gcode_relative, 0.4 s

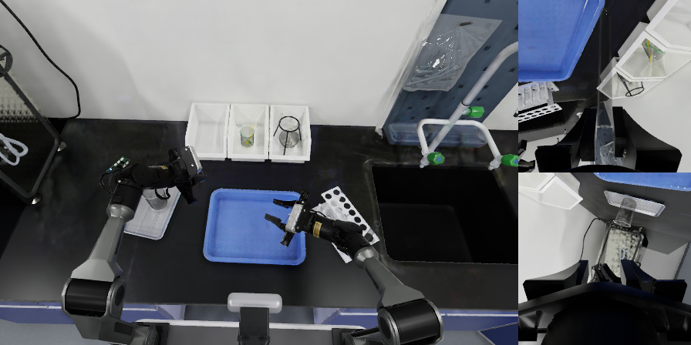R 320 -54 245, 46 85 -27, -87 37 -31, 36. L 408 161 284, 51 -53 -67, 85 43 30, 15. Camera -88 -5 1052, 55 0 -83, 2 -100 2

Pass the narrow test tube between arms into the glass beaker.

T1 G91 G1 X-0.5 Y-0.3 Z1.3 A0.0 B-0.2 C-0.2 S36.4
T2 G91 G1 X17.2 Y56.2 Z-4.5 A1.6 B0.8 C7.7 S0.0
